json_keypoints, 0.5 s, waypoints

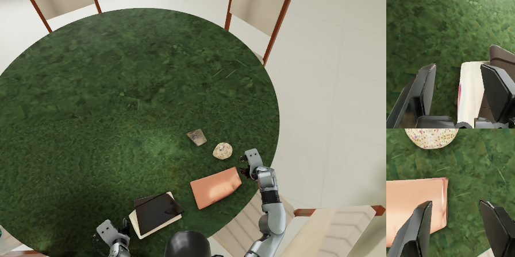R 409 -227 93, 49 24 -84, 31 -95 -9, 44. L 185 271 93, 69 25 -68, 55 -78 28, 45. Camera 36 4 1096, 49 -1 -87, 0 -100 1
{"right": {"points": [349.5, -255.7, 193.4, 398.9, -196.8, 95.9, 418.6, -257.6, 90.1]}, "left": {"points": [102.1, 241.1, 173.8, 203.1, 245.4, 101.6, 167.3, 296.0, 83.4]}}

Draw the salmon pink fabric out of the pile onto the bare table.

{"right": {"points": [349.6, -254.0, 193.6, 398.4, -192.8, 97.0, 418.6, -254.1, 90.2]}, "left": {"points": [104.3, 241.8, 179.1, 207.3, 246.1, 109.7, 171.8, 296.5, 90.3]}}
